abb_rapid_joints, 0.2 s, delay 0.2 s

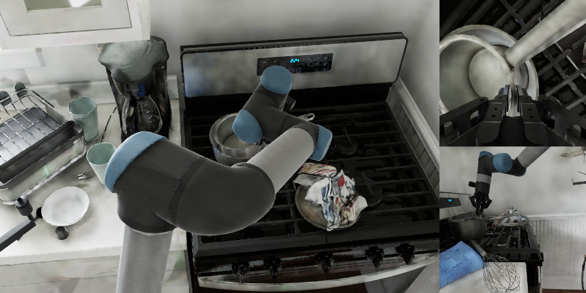R joints -200 -67 93 -124 -80 5, 671 -52 154, 18 12 -98, -39 -90 -18, 9. Camera -186 -107 1103, 64 13 -76, 20 -98 0
MoveAbsJ [-199.7,-67.0,93.0,-123.5,-79.9,4.9], vmax, fine, tool0;
g_MoveTo 9.4;

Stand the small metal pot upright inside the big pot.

MoveAbsJ [-199.7,-65.7,94.5,-126.0,-79.9,4.9], vmax, fine, tool0;
g_MoveTo 0.2;
